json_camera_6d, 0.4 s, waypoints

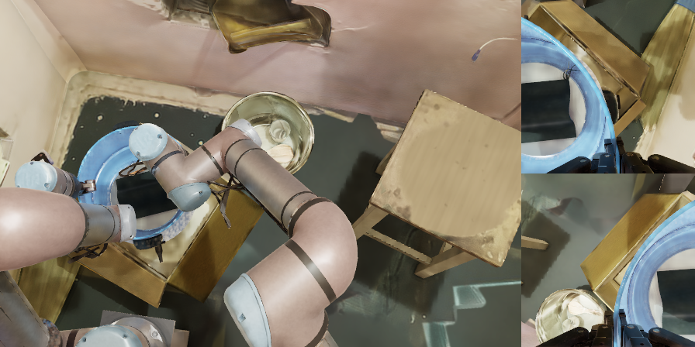R -171 3 1510, 19 22 96, -97 20 14, 7. L -454 45 1497, -2 10 99, -99 15 -4, 5. Camera 1369, 0 -24 -97
{"right": {"position": [-0.171, 0.003, 1.510], "rotation": [0.162, 0.955, -0.249, -0.969, 0.202, 0.143], "gripper": 0.007}, "left": {"position": [-0.454, 0.045, 1.497], "rotation": [0.158, 0.983, -0.096, -0.987, 0.154, -0.040], "gripper": 0.005}}

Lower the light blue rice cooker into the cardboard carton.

{"right": {"position": [-0.172, 0.045, 1.669], "rotation": [0.162, 0.955, -0.248, -0.971, 0.200, 0.134], "gripper": 0.000}, "left": {"position": [-0.455, 0.085, 1.655], "rotation": [0.157, 0.983, -0.100, -0.987, 0.153, -0.043], "gripper": 0.000}}
